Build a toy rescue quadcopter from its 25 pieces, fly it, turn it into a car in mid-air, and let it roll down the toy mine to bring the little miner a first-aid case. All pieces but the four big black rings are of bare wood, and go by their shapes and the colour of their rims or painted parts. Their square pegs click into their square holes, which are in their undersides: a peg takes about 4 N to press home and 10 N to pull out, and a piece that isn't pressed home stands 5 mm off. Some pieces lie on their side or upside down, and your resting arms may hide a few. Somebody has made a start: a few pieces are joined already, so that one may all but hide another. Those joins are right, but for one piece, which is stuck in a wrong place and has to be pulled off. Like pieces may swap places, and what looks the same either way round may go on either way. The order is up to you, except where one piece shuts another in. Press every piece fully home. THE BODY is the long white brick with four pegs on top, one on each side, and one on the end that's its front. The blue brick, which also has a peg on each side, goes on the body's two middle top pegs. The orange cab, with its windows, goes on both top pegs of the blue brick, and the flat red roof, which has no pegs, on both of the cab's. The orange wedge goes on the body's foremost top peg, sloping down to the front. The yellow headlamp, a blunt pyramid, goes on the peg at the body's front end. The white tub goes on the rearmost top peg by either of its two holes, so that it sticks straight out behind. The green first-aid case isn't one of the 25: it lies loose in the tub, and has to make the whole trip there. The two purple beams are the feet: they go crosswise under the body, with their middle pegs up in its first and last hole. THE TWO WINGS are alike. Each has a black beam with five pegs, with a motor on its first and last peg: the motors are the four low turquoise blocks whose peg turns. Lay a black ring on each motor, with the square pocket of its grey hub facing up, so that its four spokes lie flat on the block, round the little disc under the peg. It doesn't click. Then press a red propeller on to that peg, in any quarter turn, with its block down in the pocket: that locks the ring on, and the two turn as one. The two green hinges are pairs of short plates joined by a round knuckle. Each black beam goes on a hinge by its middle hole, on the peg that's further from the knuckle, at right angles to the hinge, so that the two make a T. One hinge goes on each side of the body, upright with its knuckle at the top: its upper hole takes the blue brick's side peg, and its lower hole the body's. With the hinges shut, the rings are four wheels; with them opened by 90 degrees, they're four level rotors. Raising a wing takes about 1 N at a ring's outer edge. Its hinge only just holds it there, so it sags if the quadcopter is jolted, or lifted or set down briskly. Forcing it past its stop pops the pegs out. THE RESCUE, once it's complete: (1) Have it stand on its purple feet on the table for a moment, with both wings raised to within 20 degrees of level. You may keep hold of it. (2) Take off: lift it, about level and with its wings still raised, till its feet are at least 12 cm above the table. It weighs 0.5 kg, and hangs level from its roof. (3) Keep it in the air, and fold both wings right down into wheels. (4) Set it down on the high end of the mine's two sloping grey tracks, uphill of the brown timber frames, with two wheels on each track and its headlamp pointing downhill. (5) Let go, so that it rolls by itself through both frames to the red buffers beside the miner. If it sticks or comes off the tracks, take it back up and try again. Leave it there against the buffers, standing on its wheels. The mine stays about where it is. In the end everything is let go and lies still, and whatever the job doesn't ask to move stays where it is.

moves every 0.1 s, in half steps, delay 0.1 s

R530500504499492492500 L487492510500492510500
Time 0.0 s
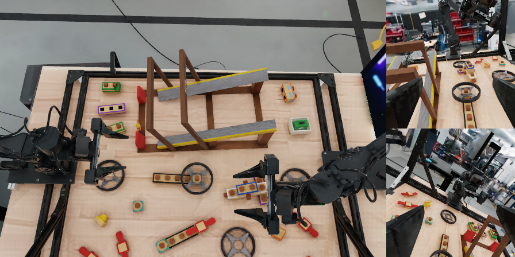C567 R525687289400509499494450586080 L457707321600505499499510401080

R559500510498486480500 L472482521499484520500
R552502506498486483500 L475480518499486517500
R553504508498486480500 L475486518498486519500
R565500509497486479500 L469480521496482520500
R553500508498488480500 L475484521497484516500
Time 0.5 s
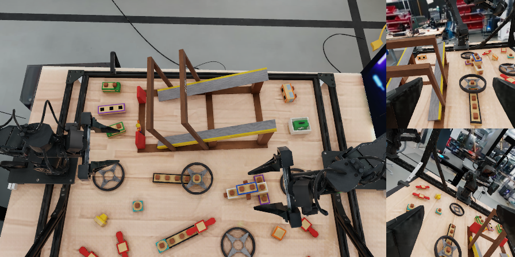C567 R540686291404525487476454586080 L450703326597521512510509401080

R552502506498488480500 L476484519497484516500
R563498508496488476500 L471482520495484522500
R553500508495490481500 L475484518494486516500
R553500508495490481500 L475486521494484516500
R562502510496488476500 L471484520493482521500
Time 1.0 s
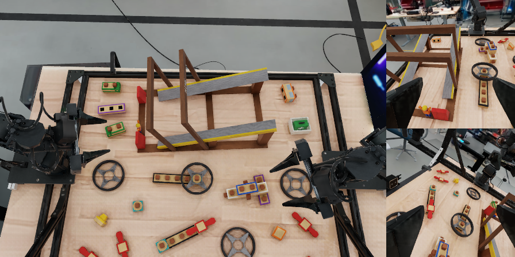C567 R553685293411539478462462584080 L444699330591534523521508403080

R553500508497490479500 L475482518494484516500
R553502508496492476500 L475482518493484515500
R565500509496492473500 L471480523492482519500
R553500508497494479500 L475484518492486516500
R553500508498494477500 L475484518490484515500
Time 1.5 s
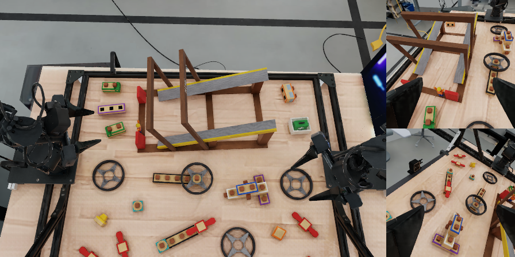C567 R568685295423556469448474581080 L436694336580550534536506407080

R565498509496494473500 L471482520489482520500
R553502508496494476500 L475484518491484514500
R553500508496494476500 L474486515490486515500
R562500510497496472500 L469482519488482518500
R555500509499496476500 L473484517490484515500
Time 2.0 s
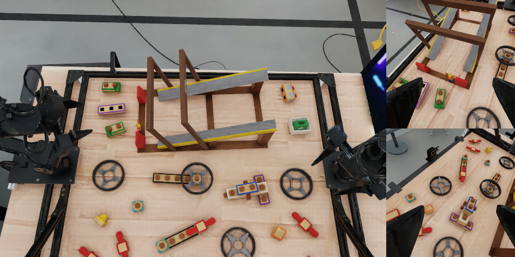C567 R583684298438570464440488579080 L429690340567563539548503412080

R546500507498498477500 L479488513491488514500
R543500507498498480500 L480486515491488511500
R545500506498498480500 L480486512490488510500
R536502504498498483500 L485490509492492509500
R520500504500500490500 L492494506495494506500
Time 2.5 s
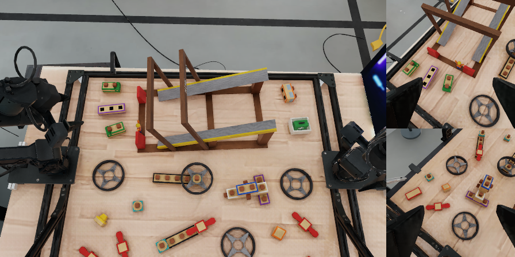C567 R594684300451579462439500579080 L424687343556572540557501418080

R506500502 L491496508495494506500
L488494508495494506500
L486492507493492505500
L491494505493494505500
L492494506496494505500
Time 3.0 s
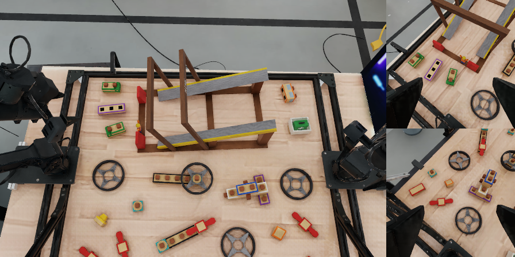C567 R595684300453580462439501579080 L421685345550576540562501422080

L493496505496496505500
L493494505496496505500
L491496505496494505500
L495496503
hold
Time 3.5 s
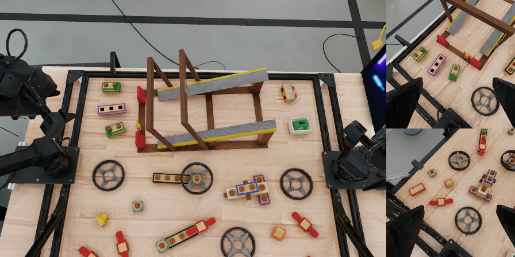C567 R595684300453580462439501579080 L419684346546579540565501424080

hold
hold
hold
R484498516500516500500 L516498477498516499500
R470496533500532500500 L531494453499532502500
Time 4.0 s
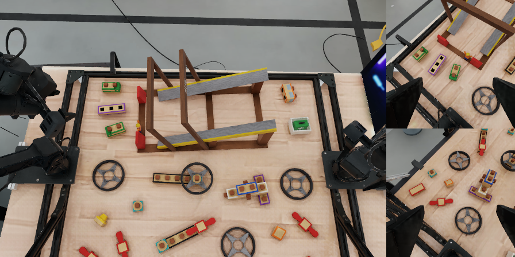C567 R594684300452580464440500580080 L420684345547579539563501422080

R463492542500540500500 L538492441499540502500
R464490540497540500500 L540492442500540500500
R464490540499540502500 L539492444500540500500
R464490540500540500500 L537492442500540500500
R471492541500540500500 L532492446500540500500
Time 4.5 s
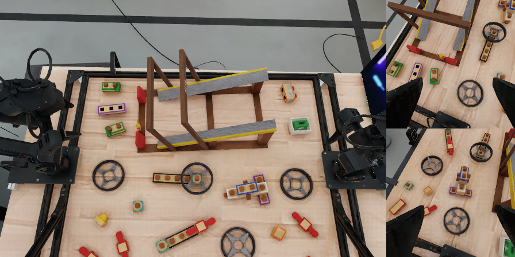C567 R585682310442580483473501596080 L430682331558580519531500405080

R477494543500540500500 L526496446500540500500
R487496544500540500500 L515498450500540500500
R495498547500540500500 L506500448500542500500
R506500549499540502500 L496502455500540500500
R515502551499540502500 L486504454500540500500
